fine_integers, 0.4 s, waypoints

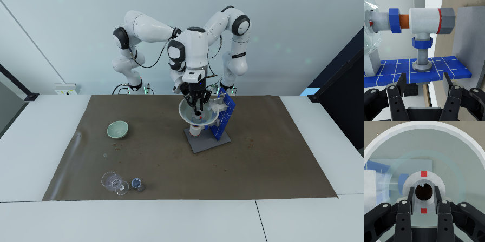R 568 69 323, 33 12 -94, 34 -94 0, 31. L 390 82 174, 89 45 -13, -13 -4 -99, 62. Camera 1044 -33 878, -59 3 -81, 2 100 2
56847,6917,32263,-29911,-5189,-5379,3098,39019,8184,17387,-14972,9458,-7984,6177

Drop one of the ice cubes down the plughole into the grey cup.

56881,6679,38122,-29922,-5241,-5255,3491,39019,8186,17390,-14985,9451,-7968,8717
